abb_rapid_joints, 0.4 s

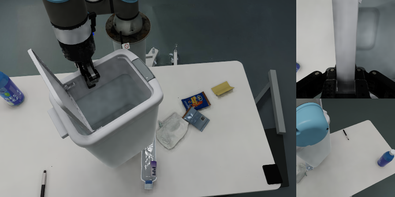R joints 119 -100 -70 -94 89 -116, 575 167 399, 10 4 -99, 57 82 9, 23. Camera 849 441 979, -43 -16 -89, -37 93 1
MoveAbsJ [119.3,-99.6,-70.1,-94.2,89.4,-115.6], vmax, fine, tool0;
g_MoveTo 22.6;

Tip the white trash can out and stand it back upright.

MoveAbsJ [110.8,-97.9,-74.4,-87.2,93.8,-109.9], vmax, fine, tool0;
g_MoveTo 0.0;
